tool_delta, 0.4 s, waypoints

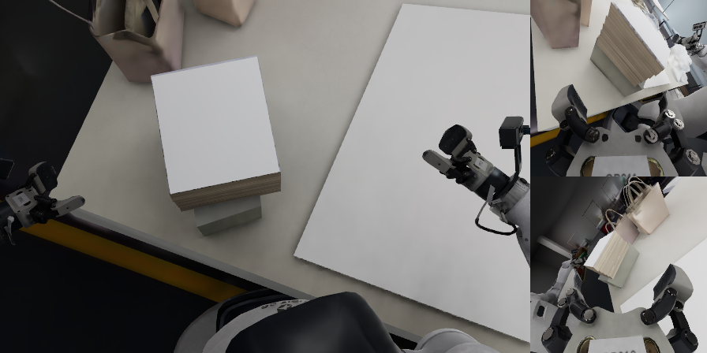R 299 920 301, -75 5 66, 51 68 53, 126. L -360 975 236, 76 28 58, 63 -55 -55, 126. Camera 1247, 0 97 25, 100 0 0

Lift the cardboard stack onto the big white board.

R463502634525479547500 L513508577478493457500
